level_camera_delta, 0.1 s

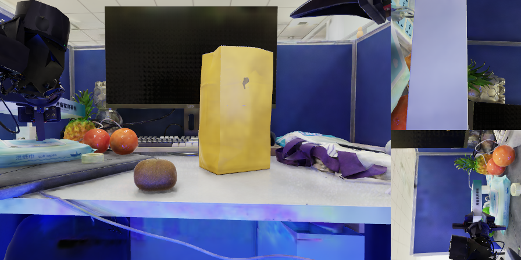R 111 -165 231, -60 6 80, 4 100 -5, 88. L -312 -41 426, -57 13 81, -7 -99 11, 30. Camera 117, 0 4 100, 100 0 0

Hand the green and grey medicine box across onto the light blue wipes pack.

R500500500500500500501 L493512501499496501470
